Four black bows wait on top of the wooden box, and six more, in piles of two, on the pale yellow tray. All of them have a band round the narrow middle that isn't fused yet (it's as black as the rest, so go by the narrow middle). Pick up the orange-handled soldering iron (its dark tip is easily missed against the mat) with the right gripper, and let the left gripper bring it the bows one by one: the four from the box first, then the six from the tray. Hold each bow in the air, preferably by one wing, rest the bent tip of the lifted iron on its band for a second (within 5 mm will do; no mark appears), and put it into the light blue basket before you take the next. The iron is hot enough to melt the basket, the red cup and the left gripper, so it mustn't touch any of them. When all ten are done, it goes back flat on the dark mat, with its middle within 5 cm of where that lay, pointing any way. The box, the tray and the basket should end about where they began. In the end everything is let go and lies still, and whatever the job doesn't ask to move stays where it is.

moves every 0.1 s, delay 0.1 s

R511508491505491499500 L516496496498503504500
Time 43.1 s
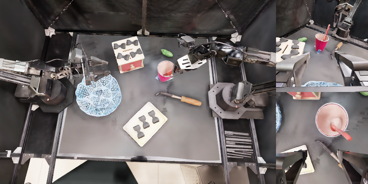C571 R547689341461592504416466459054 L468681344595522522473523594053

R522516483510482499500 L531492492497507509500
R533525473515471499500 L554488492495511516500
R540533466518466499500 L568486494494512521500
R541542466518466499500 L573493506493512528500
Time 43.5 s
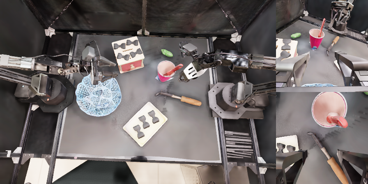C571 R557698333462592507430476433053 L483681340590542509480523595053

R539547468518468499500 L572500518494511533500
R536553472515472499500 L560509538495506537500
R533556474514475499500 L548515551496502539500
R525547481511481499500 L529519563497497539500
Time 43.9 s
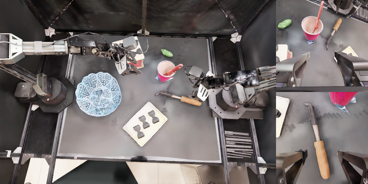C571 R571717322461592511456492410053 L506687349562579496479521596053

R519538485509483499500 L515520569498493538500
R510522493505490499500 L499523569499490535500
R505510498503495499500 L490525567500489533500
R502503501 L486521555501489526500
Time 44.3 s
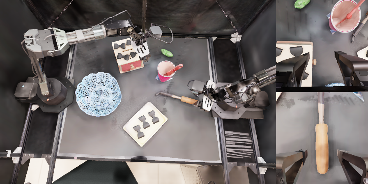C571 R575726318460591511469499405053 L508701373517598497463509592053

R501502501 L486517542501490520500
R501502500 L493502524502494509500
R501502500 L499491510502497501500
L503483502502499497500
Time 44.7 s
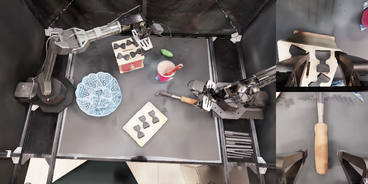C571 R575726318460591512469499405053 L503710384497600498454501589053

L504483500502499497500
L504483500502499497500
L505483500502500496500
L503485500502500497500
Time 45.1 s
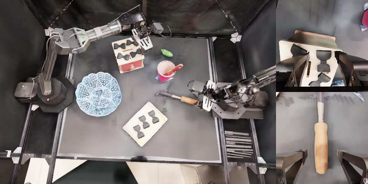C571 R575726318461591512470500405053 L504709384498600498454500589053

L502487500502500497500
L503488499501500497500
L502492499
L501496498
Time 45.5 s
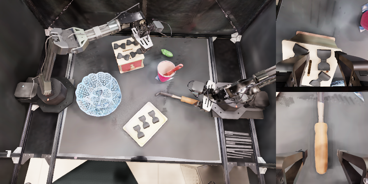C571 R575726318461591512470500405053 L504706385500600500453500588053

L501498498
hold
hold
hold
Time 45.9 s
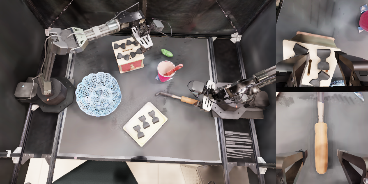C571 R575726318461591512470500405053 L504706384501600500454501589053

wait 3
R493512501 L499511498
R487525502 L499522496
R488526503 L499518496
R491520504 L499509497
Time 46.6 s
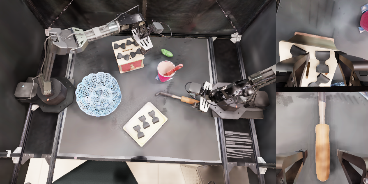C571 R572732318461591512469500405053 L504710384501600500453501588053

R496511503 L499503498
R498504502 L499501500
R500501502
R501500502
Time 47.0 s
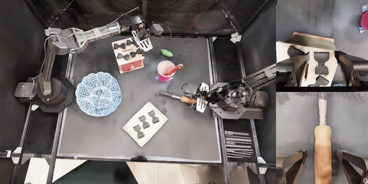C571 R571735319461591512471500404053 L504711383501600500454501589053

R501500502
R501500502
R500500502500501501460 L499501500500500501463
R500499501500501501460 L500501499500500501463
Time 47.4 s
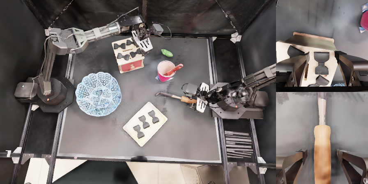C571 R571735319461591512470500405039 L504711383501600500453501589040

R500499500500500501461 L500501500500500500476
R500499500500500500472 L501502500500500500484
R499499500500500500472 L501501501501500500484
R499499499500500500472 L500501501500500500484
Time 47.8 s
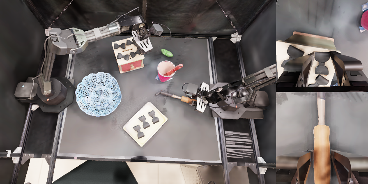C571 R571735319461591513469500405029 L504711383501600500453501588033

hold
hold
R498483500 L500484498500499500490
R498466499 L500467495500497500490
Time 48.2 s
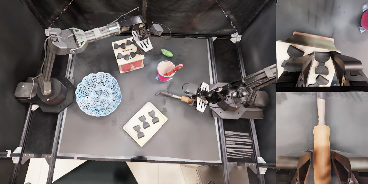C571 R572734320462591513470501405029 L504710383500600499453500588033

R491448487498505500490 L503468471501481499490
R486439475496509498490 L505477449501466499490
R478444457496512496490 L506488432501459499490
R473452446496516494490 L504497428500458500490
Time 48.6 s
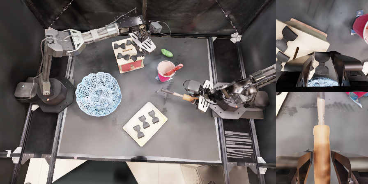C571 R567715311468593515458500409029 L505702365500600500419500559033

R470460440496517493490 L503501429500458499490
R468463438496517492490 L501503431500457500490
R468463438496518492490 L501506429500459500490
R468463437496519493490 L501510426500461500490
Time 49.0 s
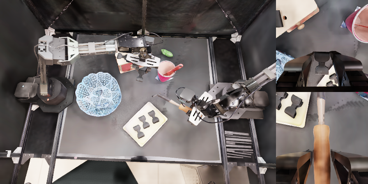C571 R558704293481597517440502420029 L506704343500600500401500512033

R469464438496518493490 L502515426500466500490
R470465439496517493490 L501517426500469500490
R477470452496513495490 L501517441500476501490
R484476464497510497490 L500518454500481502490
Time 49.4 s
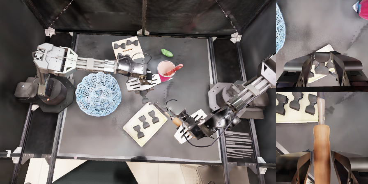C571 R547694274494599516425506434029 L507707316502600500404502471033

R491484480498505499490 L499516477501490503490
R495488490 L499511493501496502490
R496490495 L500507502
R497491496498500503490 L500507504
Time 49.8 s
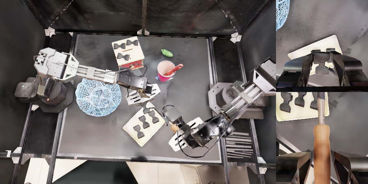C571 R545692270498599516422508438029 L506709310502600500407501463033

R498492497498500503490 L499507504
R498492497498500503490 L499507504
R498492497 L499506504
R498492497 L499505503
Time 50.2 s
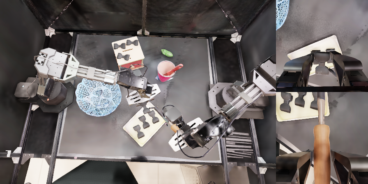C571 R545692270497599515421507438029 L506710310501600500407501463033

R499493499 L500503502
R501496500
hold
hold
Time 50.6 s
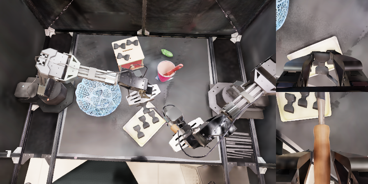C571 R545690269495599514422505438029 L506711310500600501407501463033

hold
hold
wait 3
R494502507
R487503513
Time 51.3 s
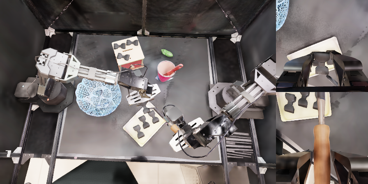C571 R545690269495599514422504437029 L506711311500600501407500462033

R487508513
R489512512
R494514507
R499514504502500498490
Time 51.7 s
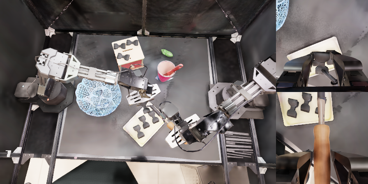C571 R541691272493599512422502438029 L506711311500600501407500462033

R500513504502501497490
R501512504502501497490
R501511504502501497490
R501510503502500497490
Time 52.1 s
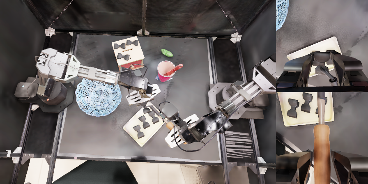C571 R540691272493599512422502437029 L506711311500600501407501462033

R501510504502501497490
R501510503502501497490
R501507503
R501505502
R501502502
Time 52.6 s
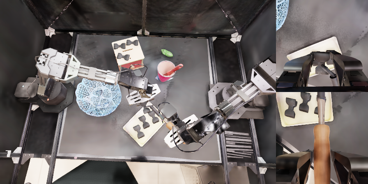C571 R541694273495599514422505438029 L506711311500600501407501462033

hold
hold
hold
hold
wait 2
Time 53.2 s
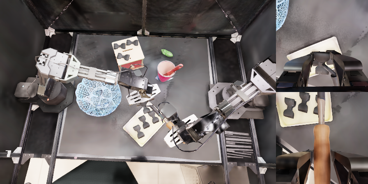C571 R541694273495599514422505438029 L506711311500600501407500462033

hold
hold
hold
hold
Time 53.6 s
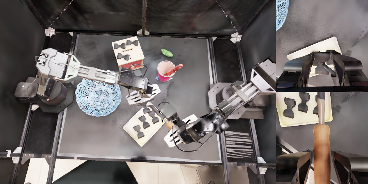C571 R541694273495599514422505438029 L506711311500600501407500462033

hold
hold
R505493496 L486500503500504500490
R509486492 L474499507499507500490
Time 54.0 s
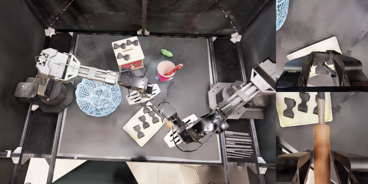C571 R541694273496599514422506438029 L505712311499600501407500464033

R513485488 L453495514500513500490
R515483483499499502490 L439492520500517499490
R510484486498499503490 L430492523500519499490
R504486491497499503490 L427495524500519499490
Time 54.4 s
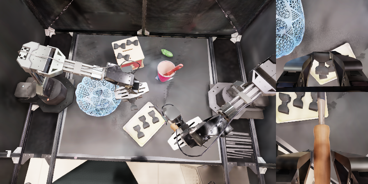C571 R546693270498599517422509438029 L487710317500600501401500483033

R499488495497500503490 L426497524500519500490
R498489496498500503490 L426499524500519500490
R498489497498500503490 L427504523500518501490
R498489497498500503490 L427508522500518501490
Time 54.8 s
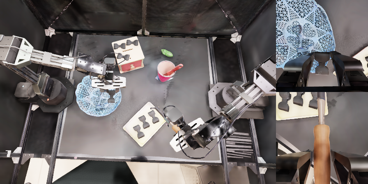C571 R546692270498599516422508438029 L462708326501600500400501508033

R498491497498500503490 L441526517500514501490
R499494498 L454541513500510501490
R500497498 L472553508500505502490
L483557505
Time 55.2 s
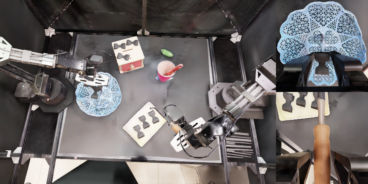C571 R546690269496599514422506438029 L446718332503600500402503521033

L488553503
L488548501
L490531501
L492518500
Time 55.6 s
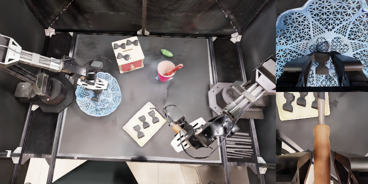C571 R546689269495599514422505438029 L445733332503600500402503521033

L492509500
L492507499
L492507499500501503490
L492507499500501503490
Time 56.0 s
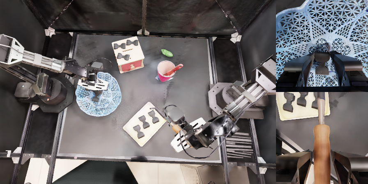C571 R546689269495599514422505438029 L444733332502600500402502521033

L494505500
L496503500
L499502500
hold
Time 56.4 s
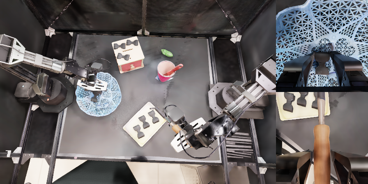C571 R546689269495599514422505438029 L443735332501600500402501522033

hold
hold
hold
L500500500500500500514
L500500500500500500514
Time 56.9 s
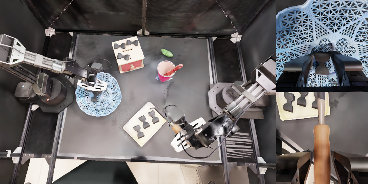C571 R546689269495599514422505438029 L443735332501600500402501522035

L500500500500500500511
hold
hold
hold
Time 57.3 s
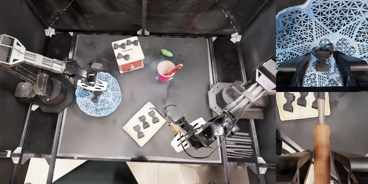C571 R546689269495599514422505438029 L443735332501600500402501522046

hold
L500484500
L500468500
L503445500
L506430501500501498500
L515431511500514498500
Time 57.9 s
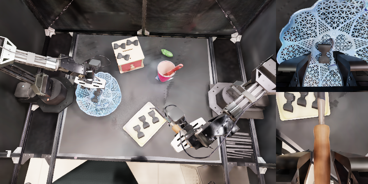C571 R546689269495599514422505438029 L442720333499600500403499522046

L524438519500526498500
L532458529500534498500
L536475533500538499500
L538487535500540499500
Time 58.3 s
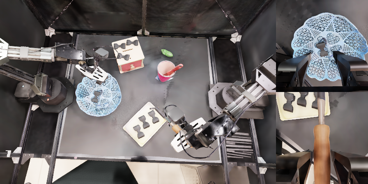C571 R546689269495599514422505438029 L451705340499600500421500562046

L539491535500541498500
L540492536500541498505
L540493536500541498505
L540492536500541497500
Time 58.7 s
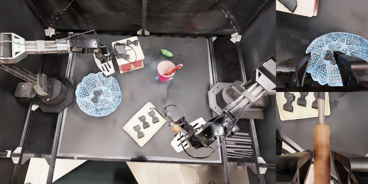C571 R546689269495599514422505438029 L464705352498600499467500594050

L540492535500541497500
L544494540500536497500
L548496543500531497500
L543499540501517497500
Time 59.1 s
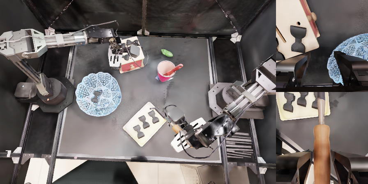C571 R546689269495599514422505438029 L478705365498600499517501599050

L538500534501505497500
L524496520501500497500
L513492510500500497500
L508489504501500497500
